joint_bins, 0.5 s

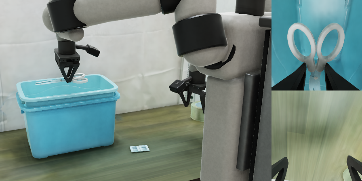R joints -54 73 -74 -141 -6 57 -58, 303 -184 140, -1 0 -100, 100 0 -1, 89. L joints -70 40 -58 -84 -11 20 -77, 562 175 245, 14 -3 -99, -97 20 -14, 29. Camera -472 627 539, 78 -56 -29, -58 -81 0

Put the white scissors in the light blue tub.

128 128 128 128 128 128 128 253 150 118 125 139 116 126 147 0
